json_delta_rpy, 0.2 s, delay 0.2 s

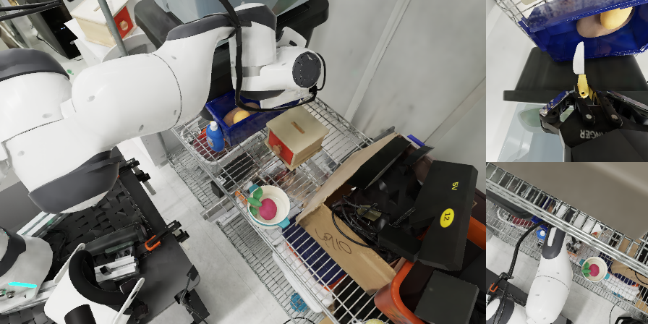R 808 106 258, 24 76 -60, -96 25 -7, 28. Camera 367 -444 855, 30 42 -86, 81 -58 0

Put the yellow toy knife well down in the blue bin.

{"arm": {"position": {"x": 1.3, "y": 3.7, "z": -22.6}, "rotation": {"roll": -1.0, "pitch": -0.2, "yaw": 0.0}, "grip": 0.00}}
